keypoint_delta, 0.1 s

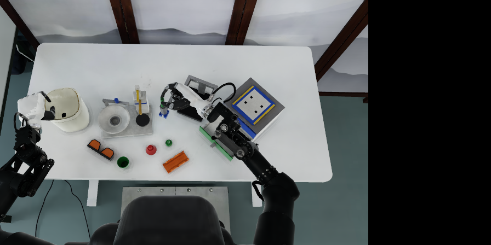R -67 940 445, -99 -1 -12, -12 -3 99, 11, tips -54 129 175, -62 168 193, -61 125 142, -81 131 131, -100 135 121. L -454 979 446, 33 77 55, -40 -41 82, 15, tips 44 114 194, 51 159 205, 49 121 147, 71 121 140, 92 120 134. Camera 1165, 1 93 36, 100 -1 0

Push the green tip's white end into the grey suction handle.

R500506499499501512502502489i500500500 L500500500502502497499498504t500500500i500500500
